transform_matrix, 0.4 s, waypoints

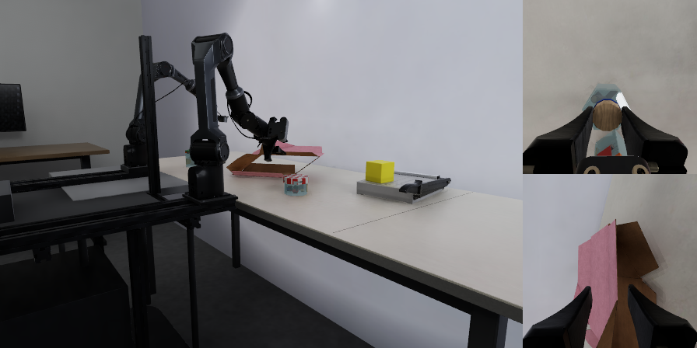R 369 -171 129, 88 12 -46, -41 -31 -86, 43. L 375 352 105, 16 -5 -99, -16 -99 2, 33. Camera -471 -1174 271, 58 79 -18, 80 -60 -1
right matrix: 0.242 -0.407 0.881 0.369 -0.944 -0.307 0.118 -0.171 0.222 -0.860 -0.459 0.129; gripper: 0.043
left matrix: 0.973 -0.161 0.163 0.375 -0.155 -0.987 -0.045 0.352 0.168 0.019 -0.986 0.105; gripper: 0.033

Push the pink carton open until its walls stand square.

right matrix: 0.210 -0.387 0.898 0.379 -0.945 -0.315 0.085 -0.178 0.250 -0.867 -0.432 0.127; gripper: 0.044
left matrix: 0.984 -0.046 0.173 0.384 -0.043 -0.999 -0.018 0.378 0.174 0.010 -0.985 0.105; gripper: 0.000
